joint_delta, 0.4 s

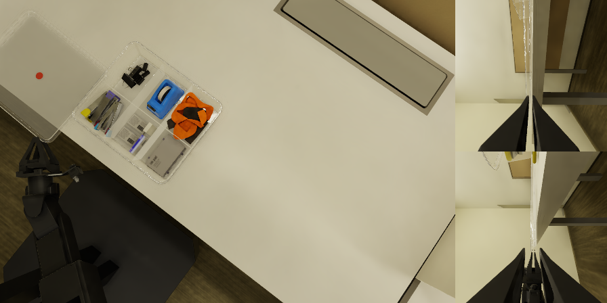R joints 0 -7 66 -60 -87 24 -24, 237 235 7, 73 69 1, 1 1 -100, 23. L joints -18 -49 -46 65 -45 68 -14, 243 412 3, 100 -7 0, 0 0 -100, 5. Camera 432 -232 832, 10 7 -99, 60 -80 0

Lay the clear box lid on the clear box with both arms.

R491496503516492507501495 L500500500500500500500495
